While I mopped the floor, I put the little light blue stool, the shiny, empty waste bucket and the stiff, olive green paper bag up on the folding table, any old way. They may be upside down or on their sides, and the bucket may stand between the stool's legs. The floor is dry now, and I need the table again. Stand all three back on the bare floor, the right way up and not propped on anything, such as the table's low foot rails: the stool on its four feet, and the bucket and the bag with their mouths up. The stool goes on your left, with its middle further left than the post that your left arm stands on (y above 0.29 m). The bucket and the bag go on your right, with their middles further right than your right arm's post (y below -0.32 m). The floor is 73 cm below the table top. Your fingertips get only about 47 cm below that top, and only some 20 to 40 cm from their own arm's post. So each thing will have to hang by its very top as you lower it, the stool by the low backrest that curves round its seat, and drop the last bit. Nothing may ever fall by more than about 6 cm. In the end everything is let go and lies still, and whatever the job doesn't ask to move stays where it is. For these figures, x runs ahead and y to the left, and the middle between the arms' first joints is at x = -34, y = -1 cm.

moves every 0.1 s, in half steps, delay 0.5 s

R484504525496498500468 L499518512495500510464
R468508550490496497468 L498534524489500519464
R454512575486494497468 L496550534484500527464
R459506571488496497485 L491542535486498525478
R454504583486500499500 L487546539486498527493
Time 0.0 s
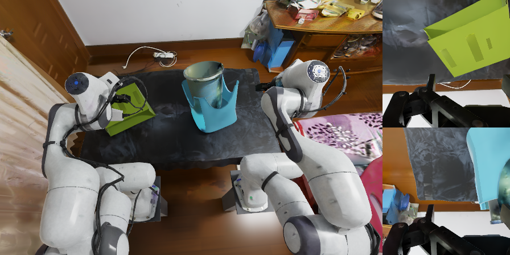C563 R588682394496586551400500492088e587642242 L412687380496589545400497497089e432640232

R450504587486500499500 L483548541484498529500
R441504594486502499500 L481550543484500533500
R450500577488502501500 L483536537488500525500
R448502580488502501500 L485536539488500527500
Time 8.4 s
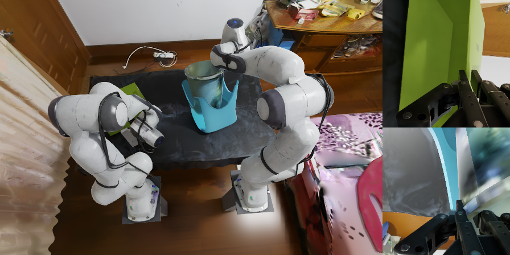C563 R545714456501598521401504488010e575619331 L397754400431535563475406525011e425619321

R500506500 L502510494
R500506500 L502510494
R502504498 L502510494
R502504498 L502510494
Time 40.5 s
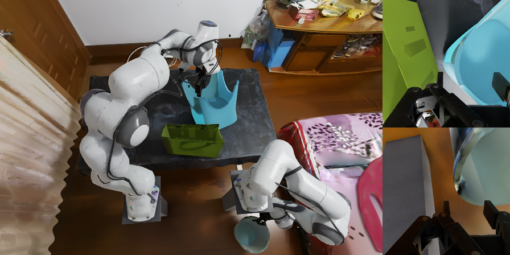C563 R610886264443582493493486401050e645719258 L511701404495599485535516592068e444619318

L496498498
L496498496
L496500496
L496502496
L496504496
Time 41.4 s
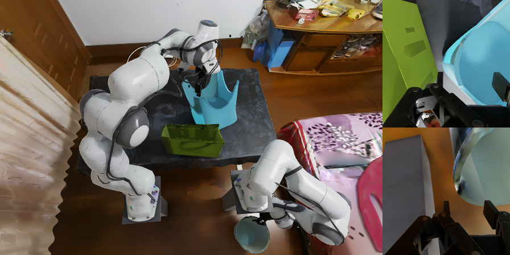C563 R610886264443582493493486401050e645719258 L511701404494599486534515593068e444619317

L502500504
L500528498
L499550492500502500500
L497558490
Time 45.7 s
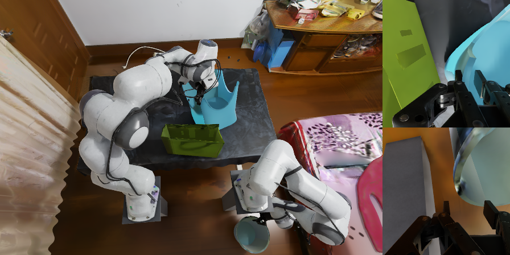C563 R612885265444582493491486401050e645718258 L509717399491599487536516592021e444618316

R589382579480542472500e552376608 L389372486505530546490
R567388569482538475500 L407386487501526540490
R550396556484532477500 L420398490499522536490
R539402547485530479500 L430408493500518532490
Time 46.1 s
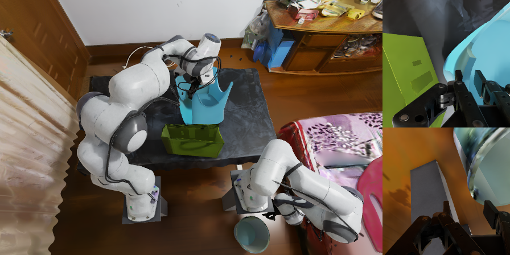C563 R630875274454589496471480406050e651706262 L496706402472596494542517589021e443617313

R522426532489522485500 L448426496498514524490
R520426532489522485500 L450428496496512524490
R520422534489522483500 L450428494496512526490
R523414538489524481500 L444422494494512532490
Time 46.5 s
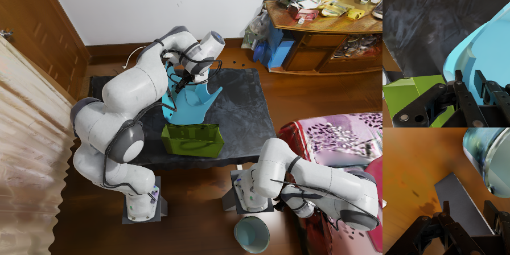C563 R644860285466594496450478416050e657691274 L480693401450587501548526583021e442616306

R518426531491518485500 L454430495496510526490
R517420535489518485500 L456434495494510526490
R519414537487518483500 L458436497492510527490
R519406539487522481500 L452436497490510531490
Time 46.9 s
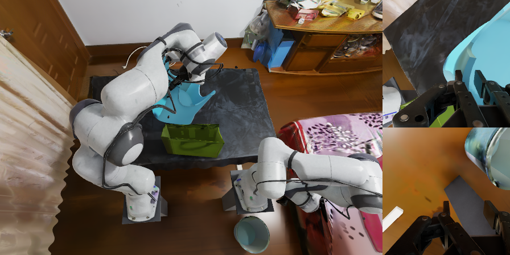C563 R649851291472596494441477423050e660681286 L474688401440580504550533580021e442615305

R516420533489518483500 L460444497490506525490
R513416539487516483500 L464452497488506527490
R511412541487518483500 L464458499486506529490
R511404543487520481500 L462460499484506533490
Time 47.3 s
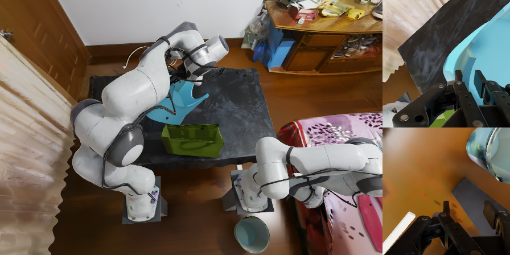C563 R652841295478597491432478430050e660672298 L468682400431572505548541577021e442615305

R509420537491516483500 L470466500486504527490
R507414539489516483500 L472472500484504529490
R503412540489516483500 L472474500482502531490
R503404542485518481500 L470474500479502535490
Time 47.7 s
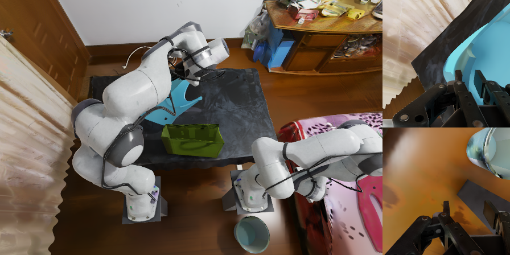C563 R655830300485598485424479438050e655662315 L462677399421562505545551573021e443616305

R503418536489514483500 L476476498482502529490
R501414540489514483500 L478482500482500529490
R497412544491516483500 L480486503482498531490
R497404546489518483500 L478488504479498535490
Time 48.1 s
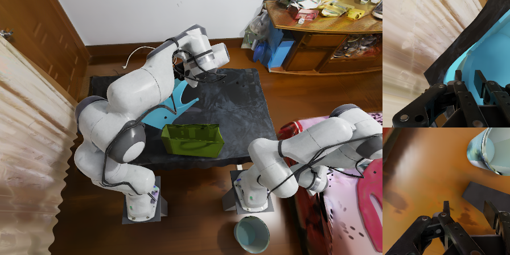C563 R656821305490598481419481444050e649653325 L458676400415553504540559570021e443616308

R499418540493514485500 L482486503482498531490
R497414546495514484500 L485494507484496531490
R494412550497514484500 L487500511488494533490
R492406554497516484500 L487504513491492537490
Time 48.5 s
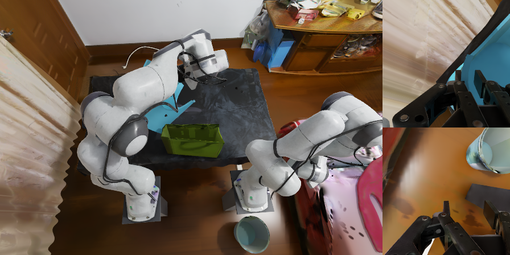C563 R656809311496597475414484451050e637642331 L454677400409541501532569565021e445618313

R495422546499514486500 L491498511494490532490
R492418554501514486500 L493500512500490530490
R488416557501514486500 L495496512504490528490e531532546
R485412563501516486500 L493494512508490529490e531532542
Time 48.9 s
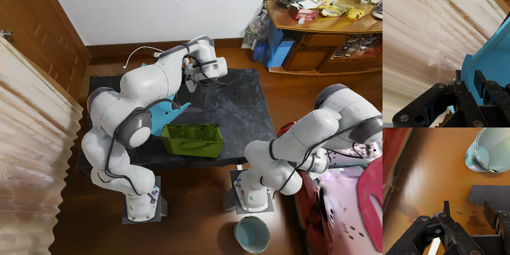C563 R655799316500595469411486457050e625631330 L452681402404529499522576561021e447620320

R490426557503512488500 L496486506506490525490
R487424563505512488500 L498482504506490525490
R483424565505514488500 L498480504506490525490
R481418571505514486500 L496480504508492525490
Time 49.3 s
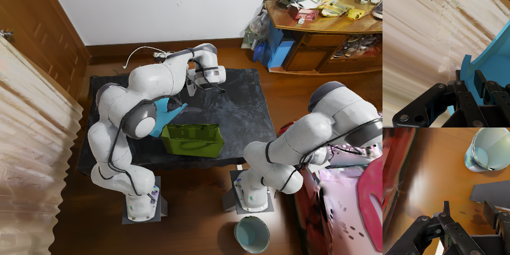C563 R653788321502594466408489463050e613623324 L450686404401517497512579560021e449624328

R485432563507512488500 L498478502506492523490
R481432567509512489500 L498478500507492521490
R477432569511512489500 L498476500507492521490
R472428576511514489500 L498474500509492521490
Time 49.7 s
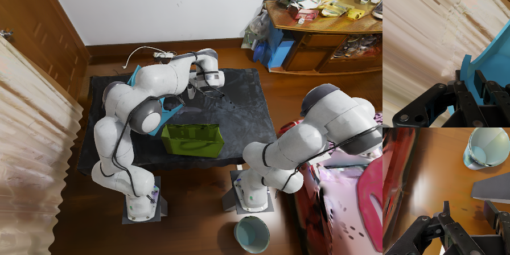C563 R651778327503594465406491468050e603617316 L449690406400509496504577564021e452628333

R477440567509510491500 L498472498507492519490
R473438570511512491500 L500470498505492518490
R471438574511512491500 L500468498503492518490
R466434582513514491500 L500470498505492518490
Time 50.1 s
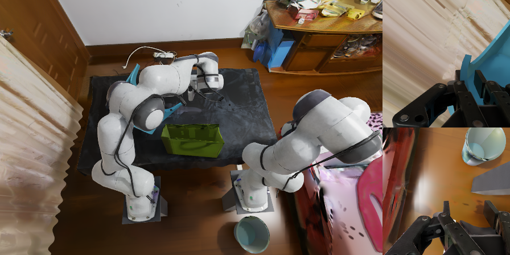C563 R648770333504593465404494472050e595615310 L449693407400504496500574567021e453630336

R475442570511510491500 L500472498503492516490
R475438572513510491500e478504448 L500472496503492514490
R472436576513512491500e482506449 L500474498501492512490
R466430586515514493500 L500476498501494512490
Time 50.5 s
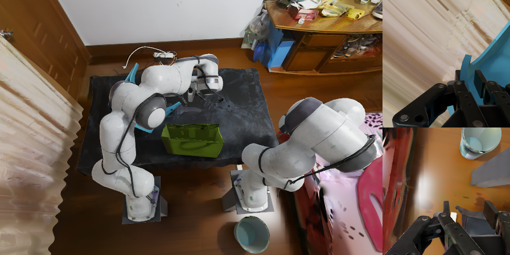C563 R642762341504594467403496477050e587614302 L448694408400500495497571570021e454632339

R476438576515512493500 L500476498501494512490
R476436576515512493500 L502476498501494512490
R472434578515512493500 L502476498501494510490
R464428586515514493500 L502476498501494510490
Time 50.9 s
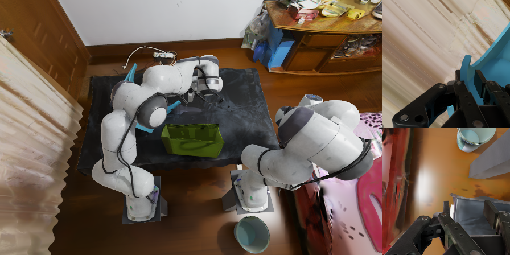C563 R636756349504595469402498481050e582614296 L448694408400497494494570571021e455633340

R472436576513510493500 L502478498499494508490
R470434578513510493500 L502478496499494508490
R466432578514512495500 L502480496500496506490
R460426585516514495500 L502484496
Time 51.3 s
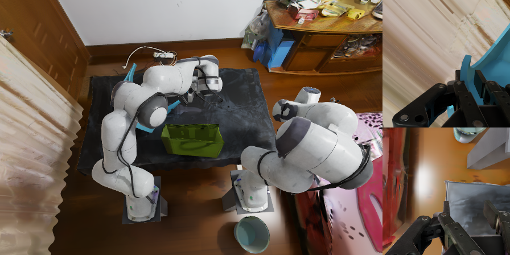C563 R630749356503596474401500486050e580615290 L448694408400496494493569572021e455634340

R469434574514512495500 L500490498
R467430574514510495500 L498494500
R460428575514512497500 L496496500
R454422583516512497500 L496498500
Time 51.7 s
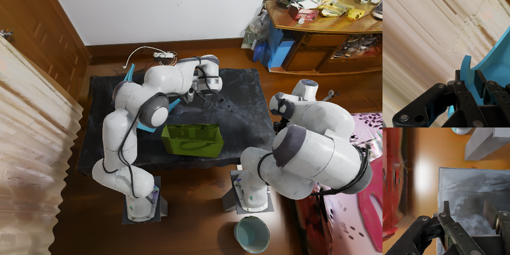C563 R624742363503597477401501490050e578616286 L448693408401494492490568572022e456634341

R465432572512512497500
R463430573514512497500
R459428573514512497500
R452420581516512499500
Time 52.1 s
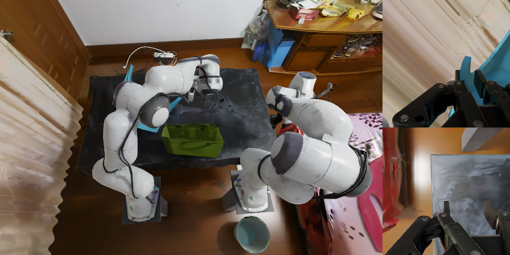C563 R619736370503598481400502493050e577616284 L449691408401492491488568573022e456635341

R459430569514510499500
R457426569514512499500
R455424571514512499500
R450420575514514499500
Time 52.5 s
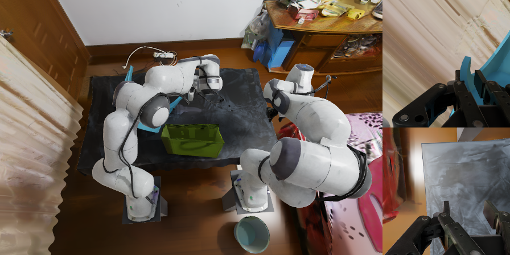C563 R612729377502599486400502498050e576617282 L448691408401492491488568572022e456635341

R457428567514512499500
R461434561512510499500
R466440556512510499500
R470444552512510499500
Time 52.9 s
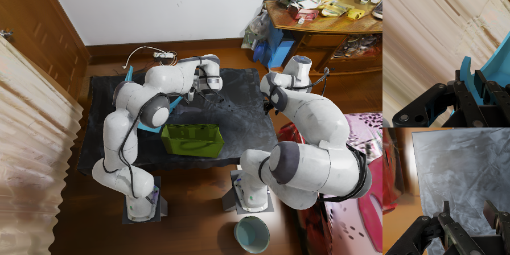C563 R605721384501600491400501501050e576617280 L448691408401492491488569572022e456635341

R472446550510510499500
R475450546510508501500
R479454543510508501500
R481458541508508501500
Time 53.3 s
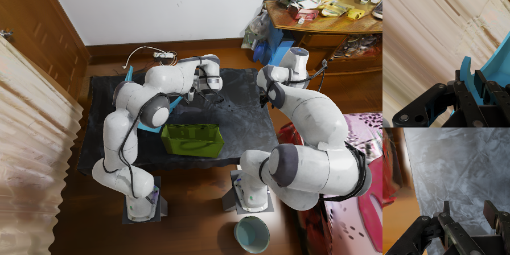C563 R599714390501600495400501504050e576617280 L448691408401492491488569572022e456635341

R483460539508508501500
R481460537508508501500
R481460539508508501500
R483464535508508499500
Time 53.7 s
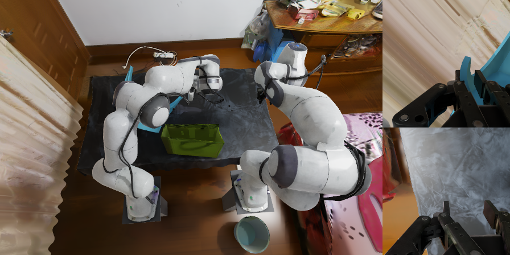C563 R596711394500600497400501506050e575617280 L448691408401492491488569572022e456635341

R488468533506506498500
R490470529506506498500
R492472527506506500500
R494472528506506500500
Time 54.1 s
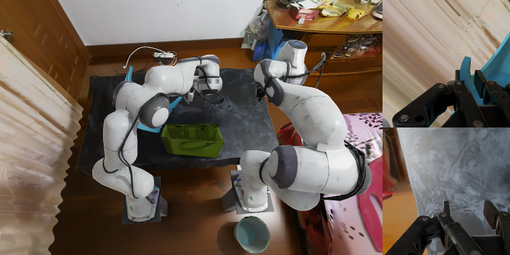C563 R594708395500600499400500507050e575617280 L448691408401492491488569572022e456635341

R494472528506506500500
R494476526504504500500
R497486518
R499496510
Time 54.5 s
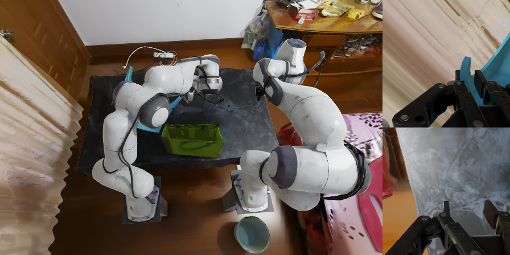C563 R593708396500600499400500508050e575617280 L448691408401492491488568572022e456634340

R502504506
R504508504
R504508502
R504506502
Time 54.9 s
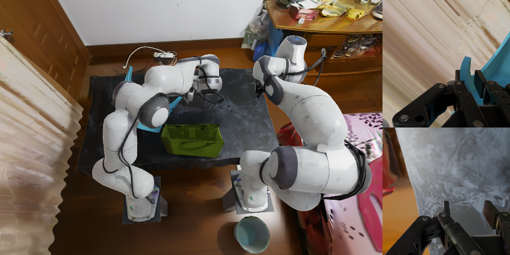C563 R592704399500600502400500510050e576617280 L448691408401492491488568572022e456634340

R502502502
hold
hold
hold
